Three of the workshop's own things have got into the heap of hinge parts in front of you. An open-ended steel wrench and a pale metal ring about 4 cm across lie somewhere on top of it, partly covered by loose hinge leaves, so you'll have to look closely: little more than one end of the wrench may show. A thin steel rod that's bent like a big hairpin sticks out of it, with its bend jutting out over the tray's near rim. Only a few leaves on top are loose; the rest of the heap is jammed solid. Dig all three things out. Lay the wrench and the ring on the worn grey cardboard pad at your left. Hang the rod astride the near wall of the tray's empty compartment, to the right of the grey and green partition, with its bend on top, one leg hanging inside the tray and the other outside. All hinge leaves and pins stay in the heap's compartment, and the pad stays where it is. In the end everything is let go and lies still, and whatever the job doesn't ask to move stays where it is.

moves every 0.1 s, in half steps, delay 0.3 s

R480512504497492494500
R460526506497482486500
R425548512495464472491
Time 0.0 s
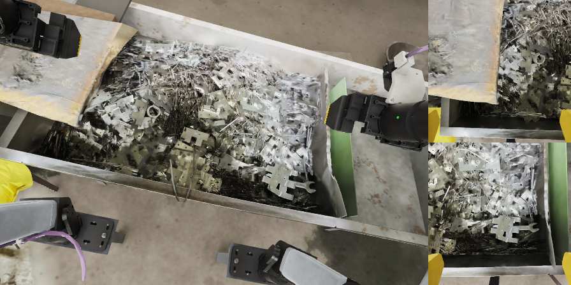C565 R588587308506588547599501485093 L442586334506587548599501486093

R403556514498454460491
R395554511505448451488
R399554510511450449493
R406550504519452448490
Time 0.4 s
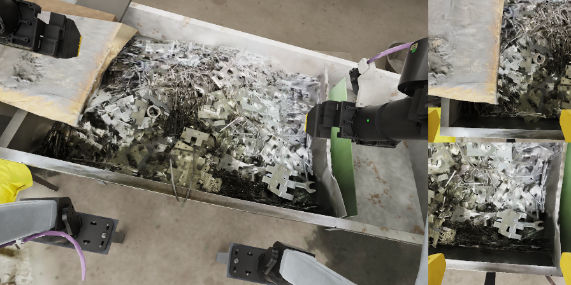C565 R578595308504591540600495500087 L442586334506587548599501486093

R406546502523452449493
R401530492529452449489
R398514484533450450492
R396496470539448452489
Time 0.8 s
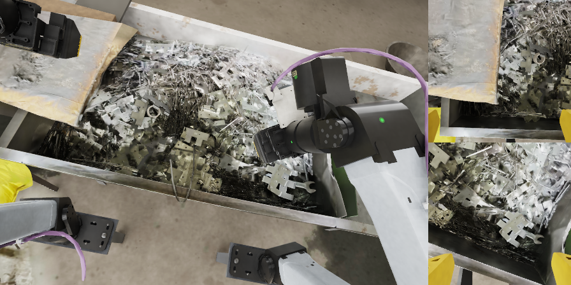C565 R556609306510591540588473539074 L442586334506587548599501486093

R402490462542448454492
R411500451544450455490
R416512446546452457493
R432542443546456461495
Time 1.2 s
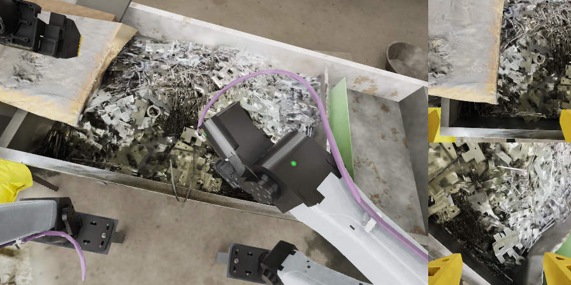C565 R535614299513583554557449565060 L442586334506587548599501486093

R438562446547460469500
R451584453544466479500
R454592458543468488500
R456588466538474496500
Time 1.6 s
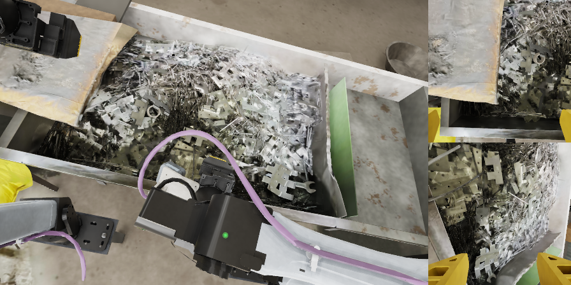C565 R520621286508571570518429569051 L442586334506587548599501486093

R457582468534478503500
R462554482529486509500
R469532489524490514500
R480504500518496514500
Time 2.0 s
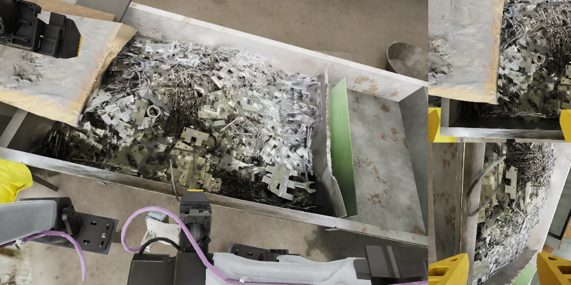C565 R514639277502559581491420559051 L442586334506587548599501486093

R486490505515500513500
R495486507513500509500
R499488506513500505500
R501488506512500503500
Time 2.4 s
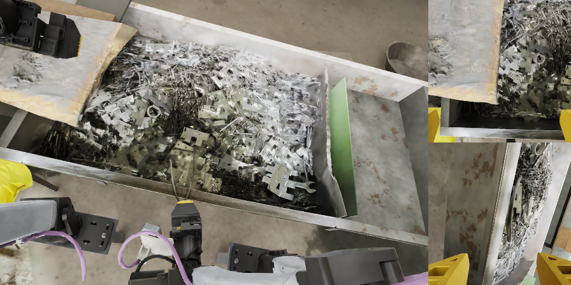C565 R511647274495555584489417554051 L442586334506587548599501486093

R503488508512500501500
R503490506510502501500
R504494504508502499500
R504498502
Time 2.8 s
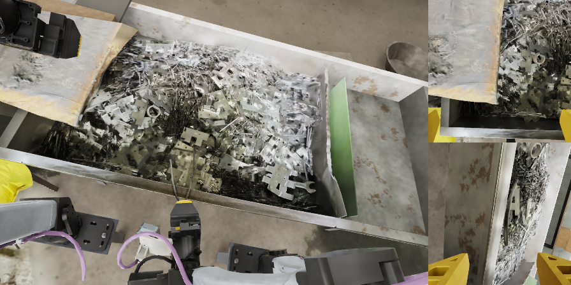C565 R510646274493553585491415552051 L442586334506587548599501486093

R504498502
R504498502
hold
hold
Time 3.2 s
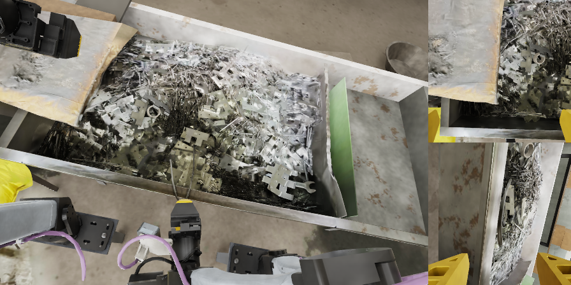C565 R509646274493549587493413549051 L442586334506587548599501486093

hold
hold
hold
hold
hold
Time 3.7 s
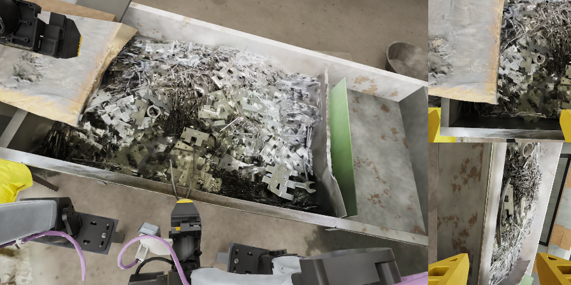C565 R510646275493549587492413548051 L442586334506587548599501486093

hold
hold
R497504506
R495508513
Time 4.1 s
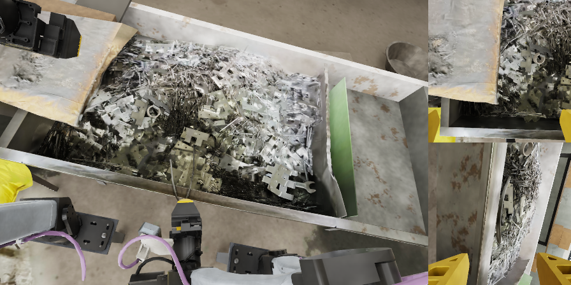C565 R510645275494549587492413548051 L442586334506587548599501486093

R490514523
R487522533
R485526534
R483526528498494504500
R478522518499494506500
R479518512499494508500
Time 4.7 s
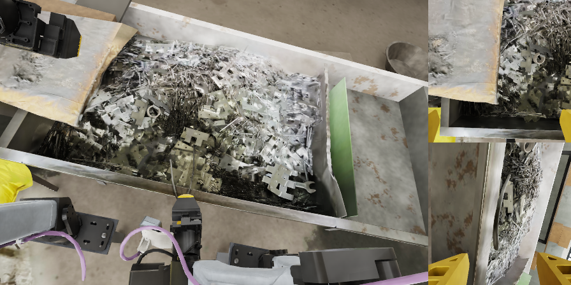C565 R511646278496549587491413548051 L442586334506587548599501486093

R481514506497494508500
R484510504497496508500
R486508501497496506500
R486506499497498508500
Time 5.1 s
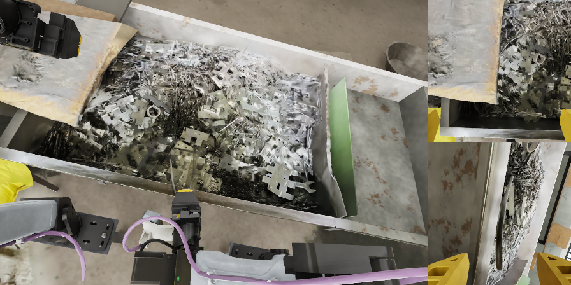C565 R510650282496548587489413548051 L442586334506587548599501486093

R488506499497498506500
R490506499497498506500
R490506499497498506500
R494508499
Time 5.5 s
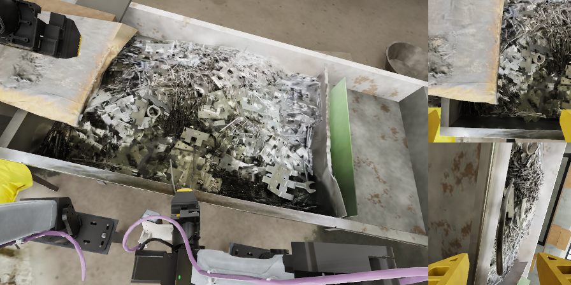C565 R510650282495548587489413548051 L442586334506587548599501486093

R496506498
R498504498
hold
hold
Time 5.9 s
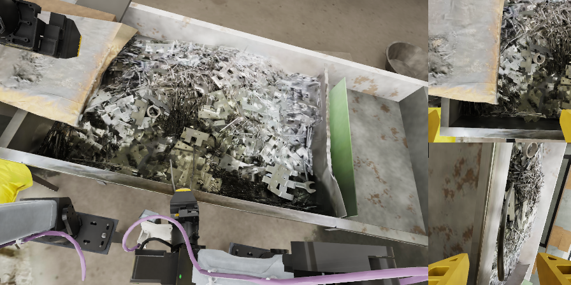C565 R509650282494549587490413548051 L442586334506587548599501486093

hold
hold
R502500500500500500483
R502500500500500500483
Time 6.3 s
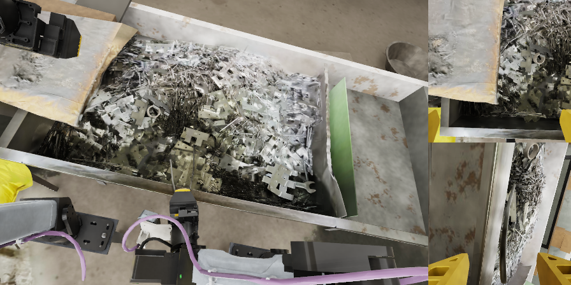C565 R508651282493549587491413549051 L442586334506587548599501486093

R500498500500500500476
R500498500500500500483
R498498500500500500481
R498498500500500500489
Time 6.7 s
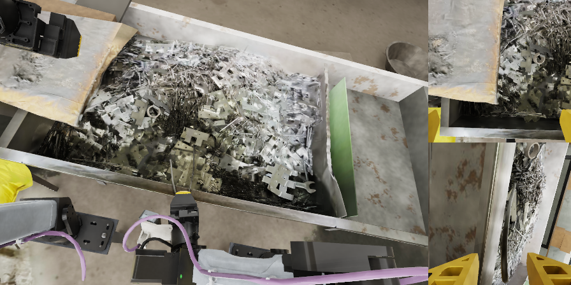C565 R509651282493550587491413549035 L442586334506587548599501486093

R498496500500500500488
R498498500500500500494
hold
hold
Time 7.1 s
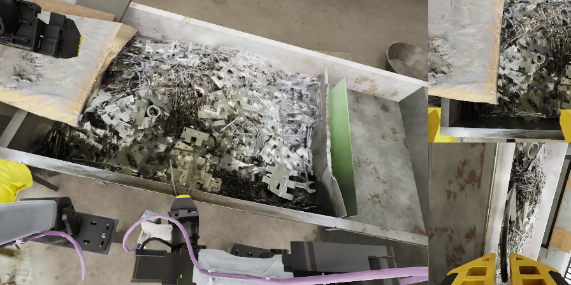C565 R509651282493549587491413548006 L442586334506587548599501486093

hold
R499492492
R500484484
R501466472
R504448461
R505416469
R510388483
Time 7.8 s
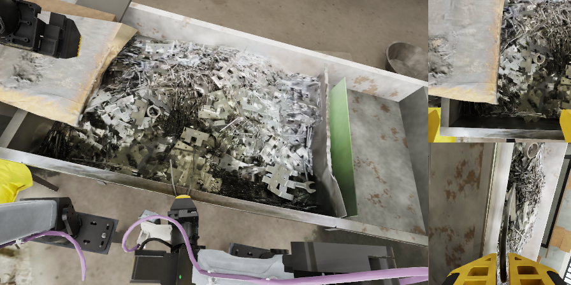C565 R509650281493549587491413549005 L442586334506587548599501486093

R516368496504506502497
R520362500506504497497
R522372500505502491497
R526382499505500489497
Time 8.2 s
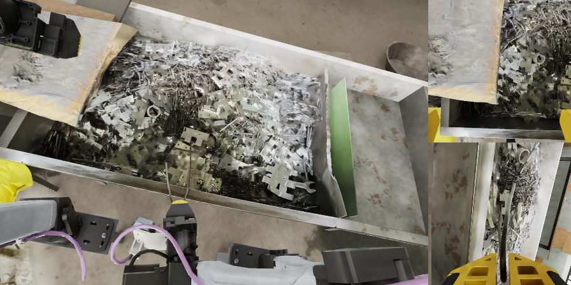C565 R507642277492551586492414550005 L442586334506587548599501486093

R526402499505500489497
R526416499505500491497
R524436500505500491497
R520448500506500495497
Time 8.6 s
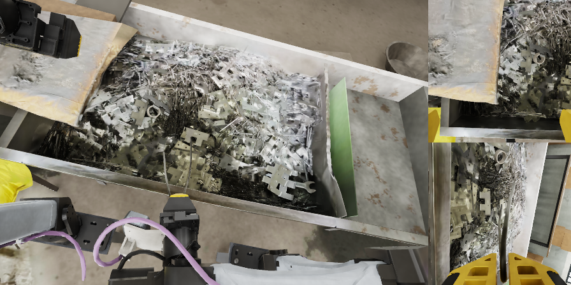C565 R505622277492551586495414551005 L442586334506587548599501486093

R516462500
R514470499
R510474499
R508474499504500504497
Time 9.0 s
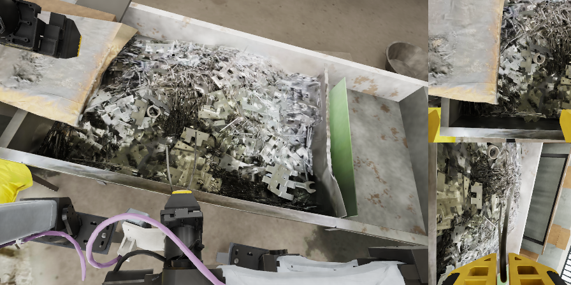C565 R507614277494551586491414551005 L442586334506587548599501486093

R506474499505500506497
R506474499505500506497
R506478499505500506497
R504484502
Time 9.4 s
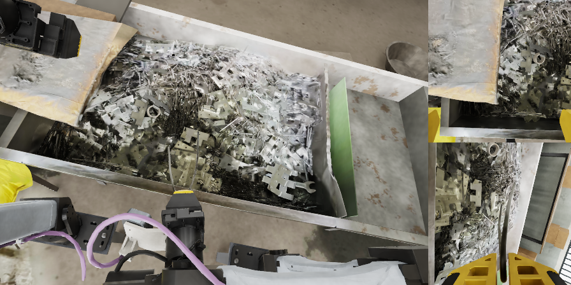C565 R508613277495551586490414551005 L442586334506587548599501486093

R502490504
R500494504
R500494504
R500494504
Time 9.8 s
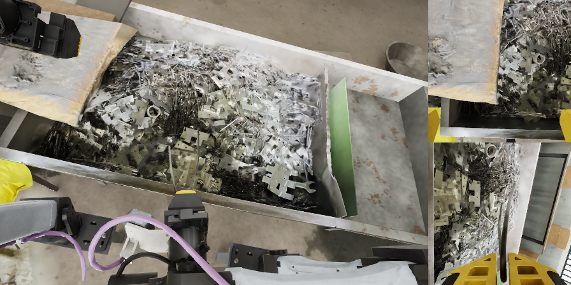C565 R508611276494551586492414551004 L442586334506587548599501486093

R500496502
hold
hold
hold
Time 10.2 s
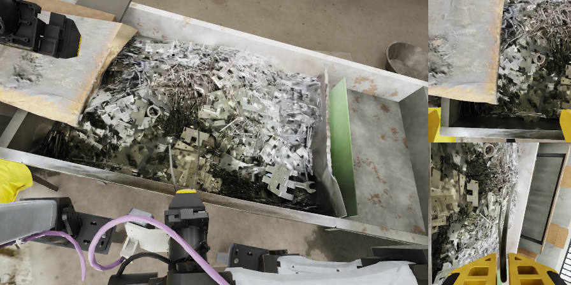C565 R509611276494550586492414550004 L442586334506587548599501486093

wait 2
R510494523500506498497
R523488546500514496497
R547478586497528494497
R562470614497536492497
R577470621495538492497
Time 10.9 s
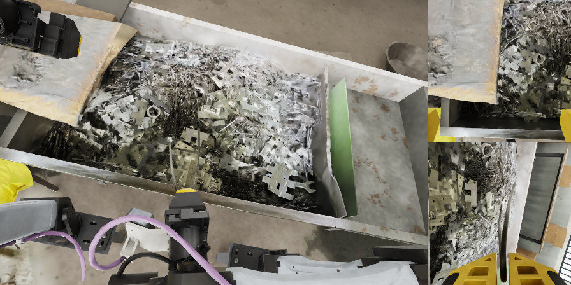C565 R509610277494549587492413549004 L442586334506587548599501486093

R578472617493536493497
R585480606491532495497
R589484602490530497497
R598492591488528501497
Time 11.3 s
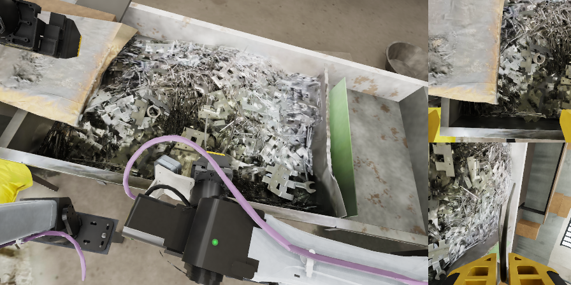C565 R524605296520549585500413550004 L442586334506587548599501486093

R601494584488528503497
R606498576490526505497
R612500569493526507497
R617502559495524509497
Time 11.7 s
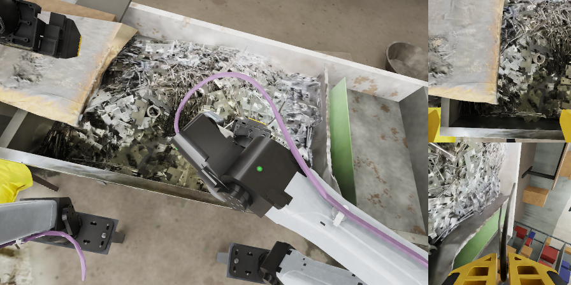C565 R545601311544550574509415552004 L442586334506587548599501486093

R620502550495524509497
R624504538497522510497
R628504529497522510497
R628504517499522510497
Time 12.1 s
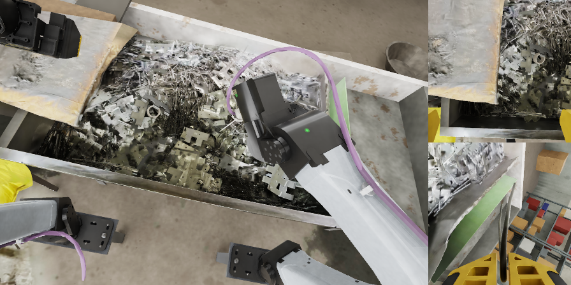C565 R566601317560552560518418554004 L442586334506587548599501486093

R628502511501520510497
R627502501503520510497
R628502495505520508497
R627504483505518508497
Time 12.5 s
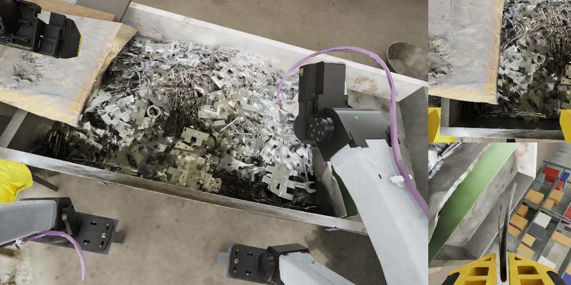C565 R591601317572556541531421553004 L442586334506587548599501486093

R626508477505518508497
R623514467505518508497
R621520462505516508497
R618528454505516508497
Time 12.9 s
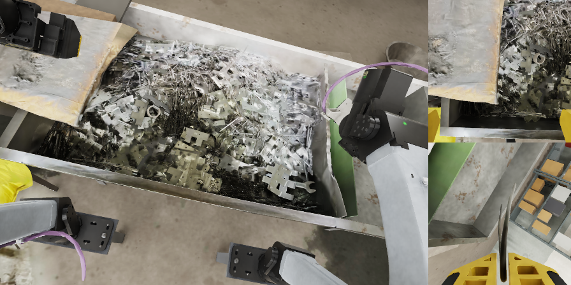C565 R618602306579559520545424547004 L442586334506587548599501486093

R615532446507516505497
R608538437507514505497
R603546429507514505497
R595554424505512508497
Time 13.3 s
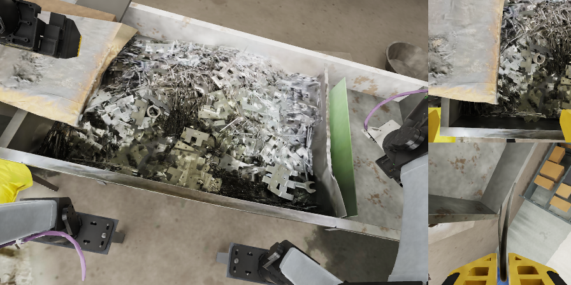C565 R637603291579561501556426538004 L442586334506587548599501486093

R589558425507512509497
R571574447510504521497
R557586470513498533497
R537606504519490548497
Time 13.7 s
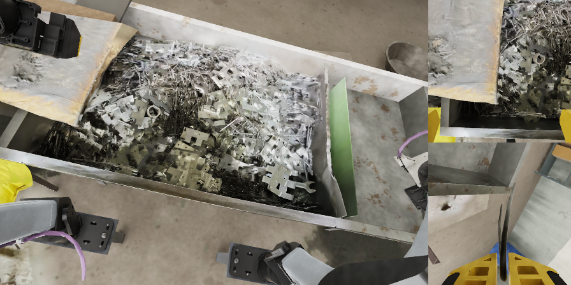C565 R651608271576564485565429528004 L442586334506587548599501486093

R521612524524488560497
R505612532527486568497
R493616531528488574497
R485618526528490578497
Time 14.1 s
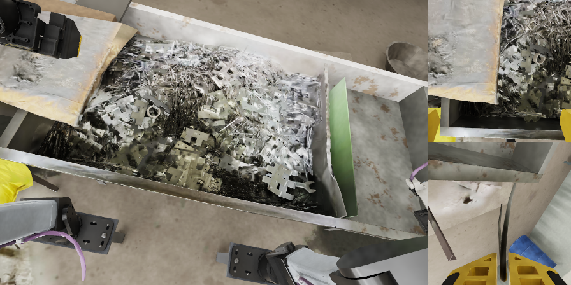C565 R658620261561576479579442521004 L442586334506587548599501486093

R478618524528492578497
R472610525527492570497
R470600525527492564497
R468586525523492552497
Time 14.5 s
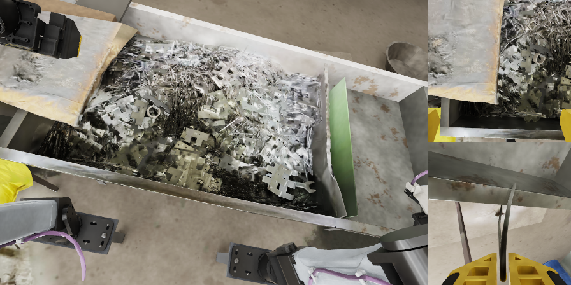C565 R660632261537591484592465518004 L442586334506587548599501486093

R474574525523494544497
R474560523522494534497
R478550520519494528497
R480538520518494522497
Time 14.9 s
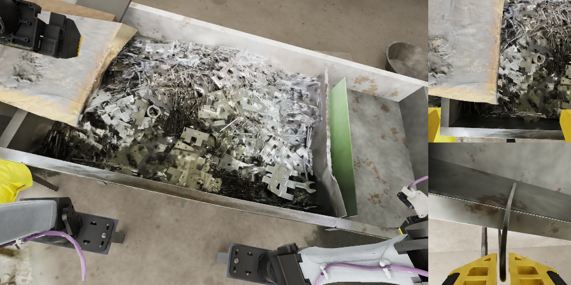C565 R660646262510599489598492516004 L442586334506587548599501486093

R484532520518496518497
R484530518518496516497
R484530518516496516497
R484530518516496516497
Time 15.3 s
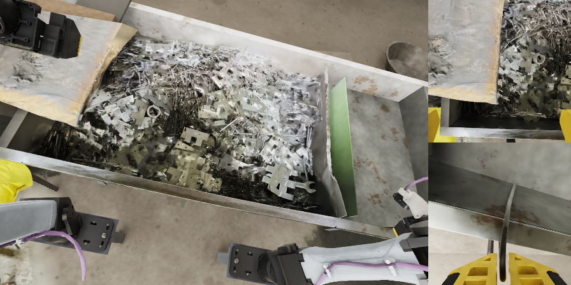C565 R659650262503599490599499516004 L442586334506587548599501486093

R484530518516496516497
R485526516514498515497
R489516515513498509497
R494508517511498505497
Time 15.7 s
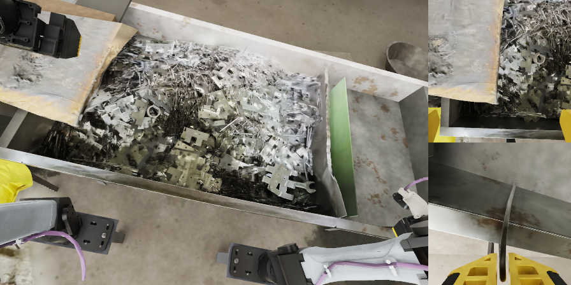C565 R658650262502600491599500516004 L442586334506587548599501486093

R494508517511498505497
R493508515508498503497
R493508513506498503497
R495508513
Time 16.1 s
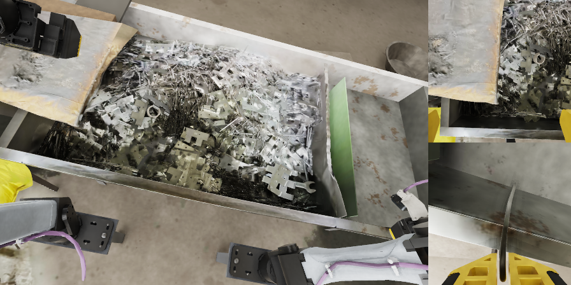C565 R658652262497600494599504517004 L442586334506587548599501486093

R495506513
R495506513
R495506513
R495506513
R495506511
R495506513
R495506513
R495506511
R495506511
R495506511504500502537
R495506511504500502537
R498502502500500500524
R506494483491502495500
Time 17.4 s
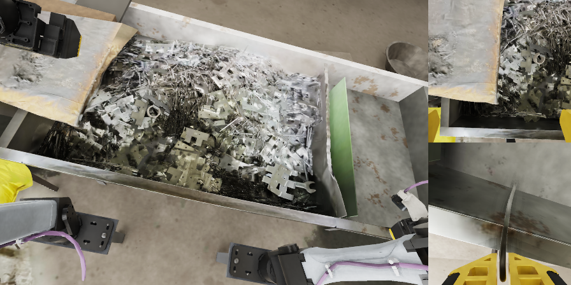C565 R657653263496600497598504517010 L442586334506587548599501486093

R510478477489502493500
R510466477489502493500
R501434488489492491500
R494402501491480489500
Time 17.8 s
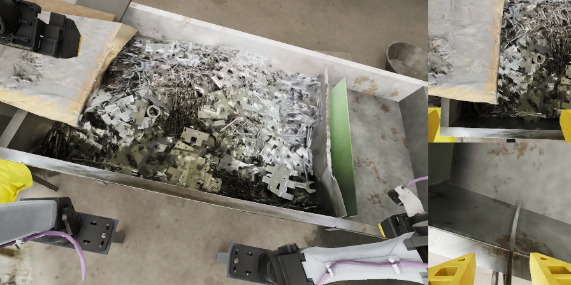C565 R656654267493600503598507518040 L442586334506587548599501486093

R473370527494456481500
R453350551495434474500
R420370560497422472500
R397406557497418474500
R374456543496420476500
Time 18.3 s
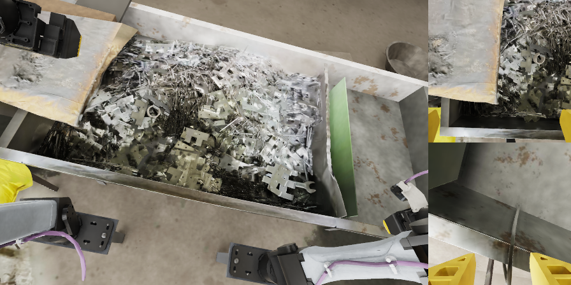C565 R653646271495600503595504531040 L442586334506587548599501486093

R370484541496422476500
R378494551501424470500
R394492561507426465500
R417504559508434463500
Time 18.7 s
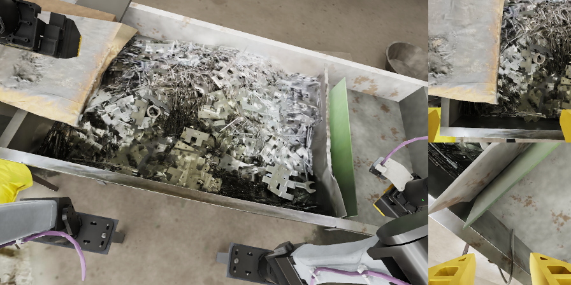C565 R637634282502600506577495564040 L442586334506587548599501486093

R437516555510444465500
R472546545509460469500
R498564540511472469500
R526584536511482471500
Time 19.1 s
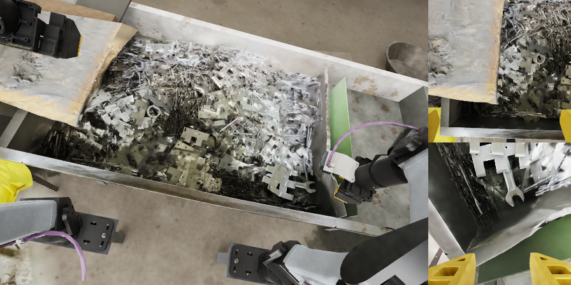C565 R609638293503600509538490592040 L442586334506587548599501486093

R538596538511488473500
R546600540511492473500
R548594541513492473500
R551570543513494473500
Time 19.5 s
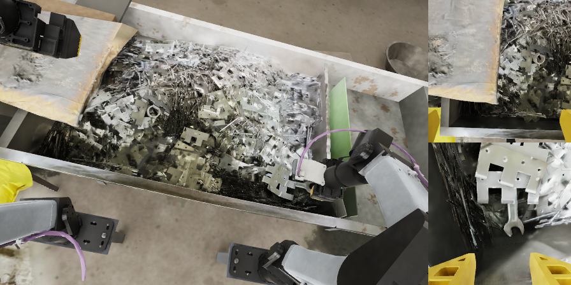C565 R601652295503599511521489597040 L442586334506587548599501486093

R551554543513496473500
R548532539513498475500
R543518530512498475500
R538502522508500477500
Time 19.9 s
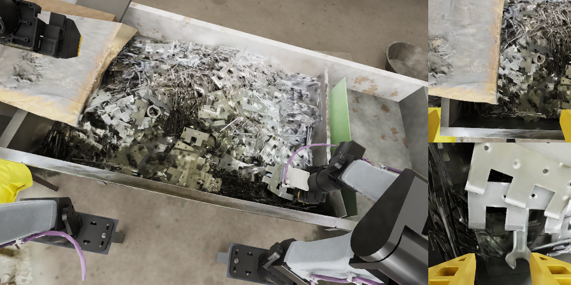C565 R601669297503599511517489598040 L442586334506587548599501486093

R534496517506500479500
R531492511504502481500
R529492507500502484500
R528494503500502484500
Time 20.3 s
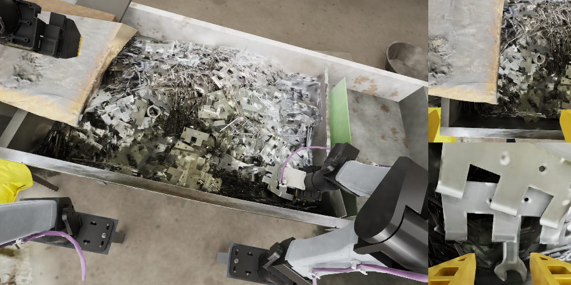C565 R603675300507599516514484598040 L442586334506587548599501486093

R526494503500504484500
R524494504501504486500
R518494500499502490500
R510496499499502494500
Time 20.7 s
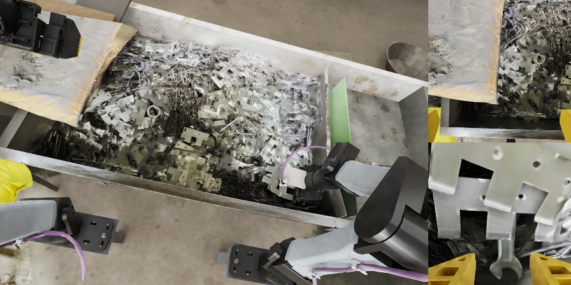C565 R604674301508598517513482598040 L442586334506587548599501486093

R506496499
R502498502
R500498502
hold
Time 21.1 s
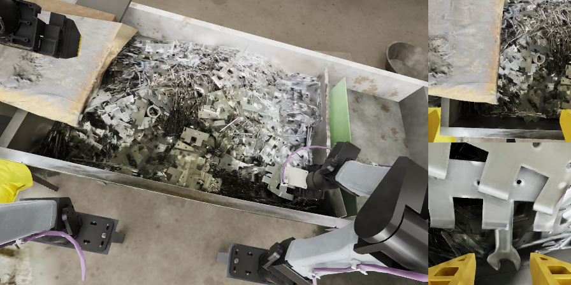C565 R607674301514598516513482597040 L442586334506587548599501486093

hold
R502506502
R506514503
R511530505502502502495
R515546505502502502495
R511546507
R511538507
